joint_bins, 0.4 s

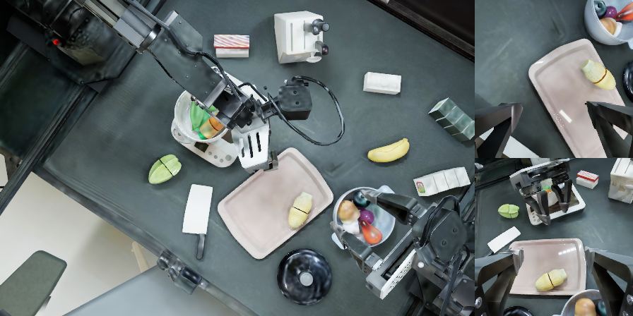R joints 24 -37 56 -59 32 88, -40 -153 204, 13 83 -54, 95 -26 -19, 65. L joints -1 8 25 7 24 -53, -10 3 98, 3 -56 -83, -72 -58 37, 65. Camera -108 8 731, 8 6 -99, 54 -84 -1

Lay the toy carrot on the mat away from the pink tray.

128 128 128 128 128 128 255 125 128 106 131 198 81 255
